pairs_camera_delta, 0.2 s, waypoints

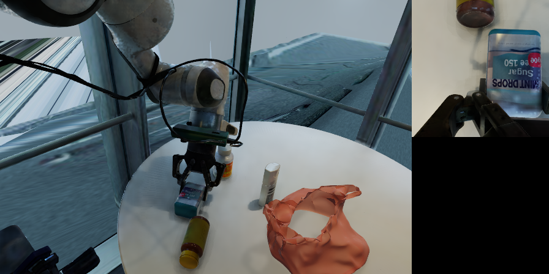R -32 152 730, -17 98 3, -96 -18 21, 60. Camera 532, 4 -86 -52

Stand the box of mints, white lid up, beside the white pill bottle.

position x=-2 y=-1 z=+1 rotation rx=+0.0 ry=+0.0 rz=+0.1 grip=-40
